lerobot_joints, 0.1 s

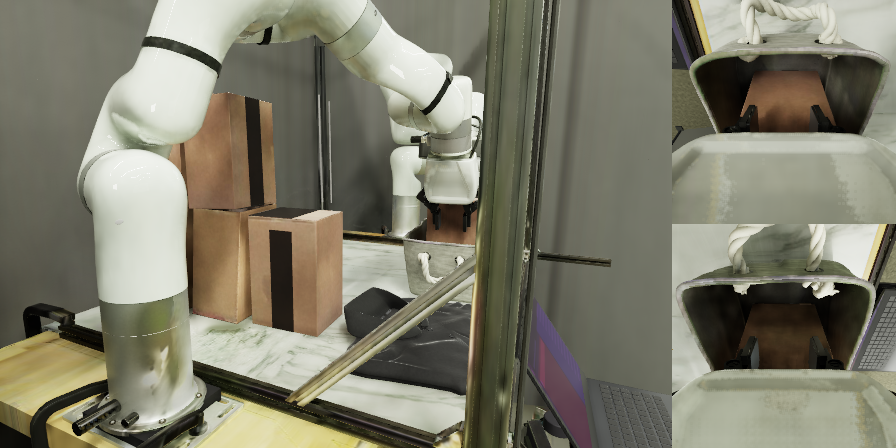R joints 43 -21 -30 -13 41 48, -240 -229 166, -2 24 -97, -100 -4 1, 50. L joints -25 21 -78 11 41 -34, -249 -45 162, 0 -30 -95, 100 3 0, 51. Camera -413 853 330, 44 -88 -19, -90 -44 0
{"right_j1.pos": 43.0, "right_j2.pos": -20.5, "right_j3.pos": -30.4, "right_j4.pos": -12.9, "right_j5.pos": 40.8, "right_j6.pos": 47.7, "right_grip.pos": 56, "left_j1.pos": -24.5, "left_j2.pos": 21.4, "left_j3.pos": -78.1, "left_j4.pos": 10.8, "left_j5.pos": 41.0, "left_j6.pos": -34.1, "left_grip.pos": 57}

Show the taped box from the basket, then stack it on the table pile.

{"right_j1.pos": 42.8, "right_j2.pos": -20.1, "right_j3.pos": -30.8, "right_j4.pos": -12.8, "right_j5.pos": 40.8, "right_j6.pos": 47.5, "right_grip.pos": 56, "left_j1.pos": -24.3, "left_j2.pos": 21.9, "left_j3.pos": -78.8, "left_j4.pos": 10.6, "left_j5.pos": 41.4, "left_j6.pos": -33.7, "left_grip.pos": 56}
